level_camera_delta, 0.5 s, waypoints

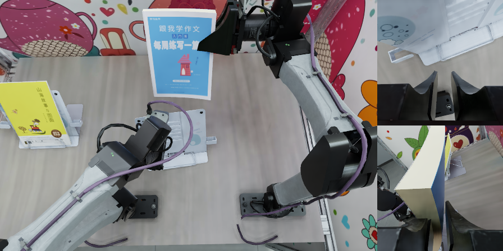R 24 453 374, -100 0 1, 1 44 90, 14. L -100 701 160, 15 90 42, 97 -6 -23, 20. Camera 810, -1 94 35, 100 1 0

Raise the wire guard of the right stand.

R500502501500500500486 L561531509509466491501
